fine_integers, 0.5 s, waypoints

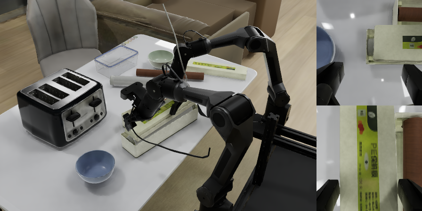R 334 20 119, 10 33 -94, 96 -27 1, 69. L 325 201 175, 46 -12 -88, -26 -97 -1, 71. Camera -233 948 939, 43 -67 -60, -84 -54 0
33424,2002,11935,-23156,-17626,-4129,6902,32537,20119,17504,29652,-3895,7558,7076

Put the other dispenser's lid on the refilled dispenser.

33431,2662,11060,-23106,-17654,-4359,5636,32536,20120,17524,29674,-3897,7549,7036
